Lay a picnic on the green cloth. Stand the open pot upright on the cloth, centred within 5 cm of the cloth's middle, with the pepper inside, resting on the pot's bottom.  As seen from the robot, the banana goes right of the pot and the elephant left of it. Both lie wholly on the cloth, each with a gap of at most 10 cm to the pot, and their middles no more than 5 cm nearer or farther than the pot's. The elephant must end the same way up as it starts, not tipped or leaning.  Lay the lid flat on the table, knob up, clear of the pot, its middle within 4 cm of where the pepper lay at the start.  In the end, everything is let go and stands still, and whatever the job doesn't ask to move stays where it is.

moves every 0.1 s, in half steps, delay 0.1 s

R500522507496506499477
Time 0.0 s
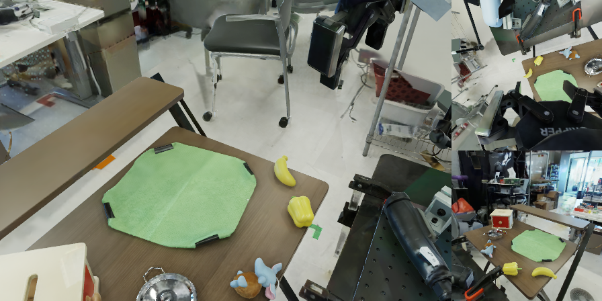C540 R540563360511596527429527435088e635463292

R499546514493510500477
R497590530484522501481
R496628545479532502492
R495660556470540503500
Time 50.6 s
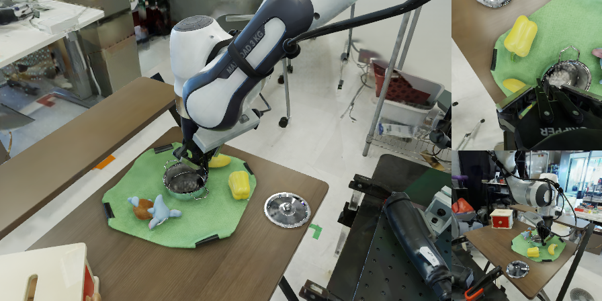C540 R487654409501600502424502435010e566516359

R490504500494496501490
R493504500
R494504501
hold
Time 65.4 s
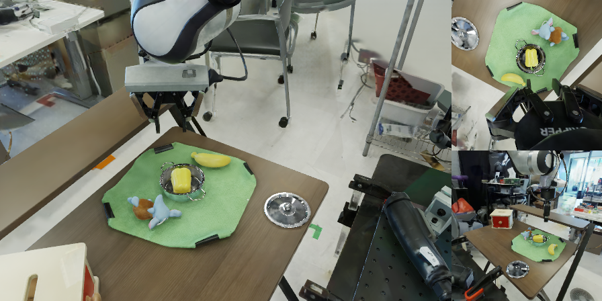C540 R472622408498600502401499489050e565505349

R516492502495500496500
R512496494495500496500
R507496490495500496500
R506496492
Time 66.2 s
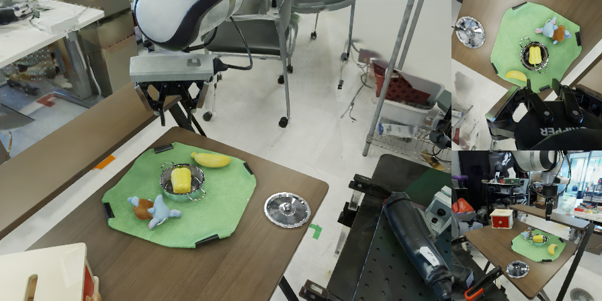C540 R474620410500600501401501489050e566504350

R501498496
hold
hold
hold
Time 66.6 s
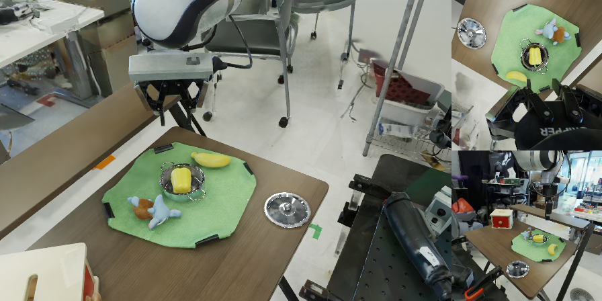C540 R474619409501600500401501489050e566504350

hold
hold
hold
hold
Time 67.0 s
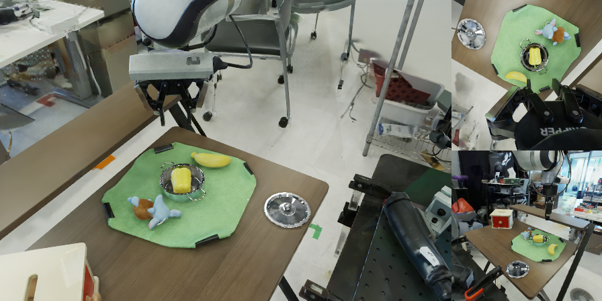C540 R474619409501600500401501489050e566504350

hold
hold
hold
hold
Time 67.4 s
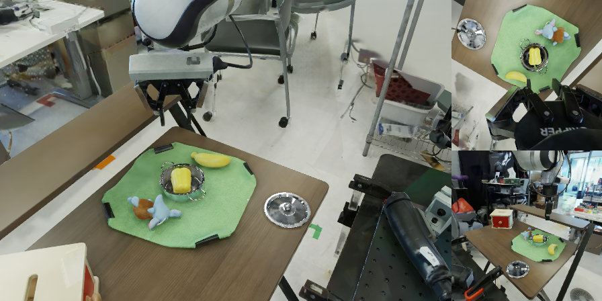C540 R474619409500600500401500489050e566504350

hold
hold
hold
hold
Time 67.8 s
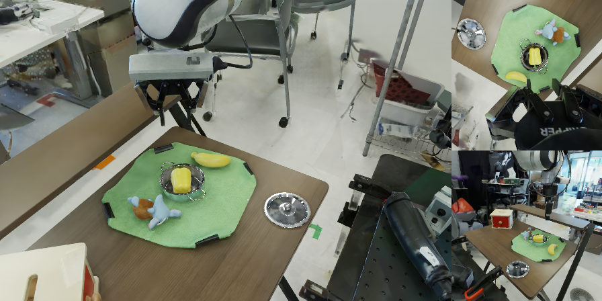C540 R474619409500600500401500489050e566504350

done
